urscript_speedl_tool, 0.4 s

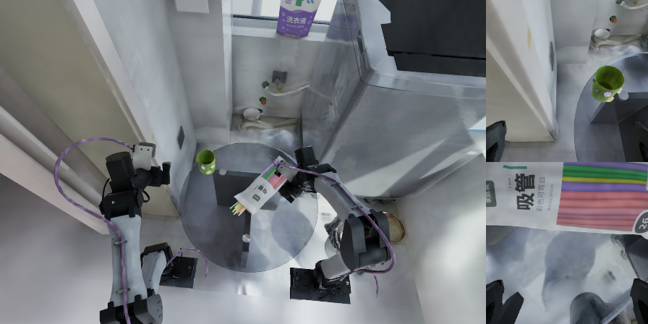R 206 893 434, -21 94 28, 64 -9 76, 90. L -271 715 420, 9 57 82, 99 -1 -11, 90. Camera 1026, 2 86 52, 100 -3 0

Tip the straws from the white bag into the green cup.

speedl(in_tool([-0.002, -0.006, 0.033, 0.07, -0.02, -0.20]), a=5) # right
rq_move(0) # right
speedl(in_tool([0.000, 0.000, 0.000, 0.00, 0.00, 0.00]), a=5) # left
rq_move(0) # left
